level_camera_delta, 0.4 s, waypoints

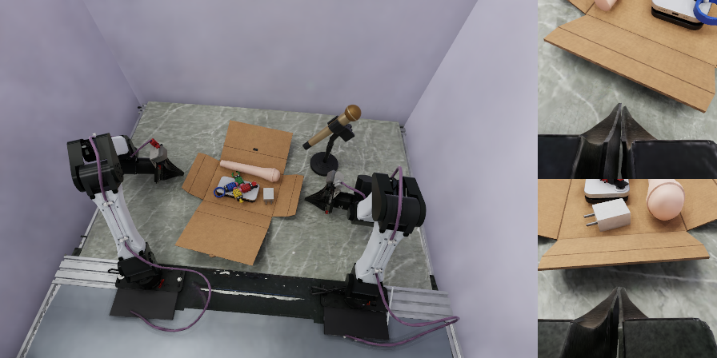R 157 886 469, -94 12 31, 31 2 95, 0. L -302 888 572, 93 31 19, 20 -2 -98, 0. Camera 924, 2 85 53, 100 -2 0

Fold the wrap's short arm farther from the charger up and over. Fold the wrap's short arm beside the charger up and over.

R479511513500500500500 L527509508501501501500
